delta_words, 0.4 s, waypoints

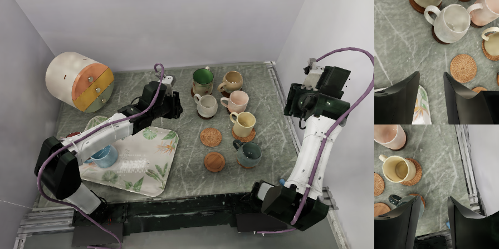R 354 626 421, 11 72 69, 99 1 -17, 39. L -56 719 494, 45 54 71, 89 -25 -38, 34. Camera 909, -2 87 50, 100 2 0

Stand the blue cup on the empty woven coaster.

R open 1 L left 147 down 16 near 68 tipnear 4 ccw 10 tipleft 4 open 1
